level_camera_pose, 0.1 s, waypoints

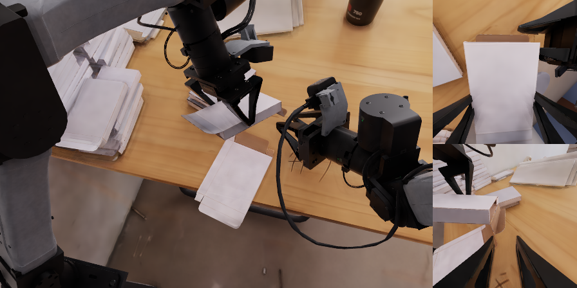R 87 496 297, -63 39 67, 77 21 60, 36. L -16 443 298, 27 90 -34, 61 -43 -66, 86. Camera 558, -9 88 46, 100 10 0
R522624324437539567577521560036 L496611325527590466561457434086

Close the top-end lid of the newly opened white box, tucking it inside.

R523621328437537568577520560036 L496611324528590466561456434083
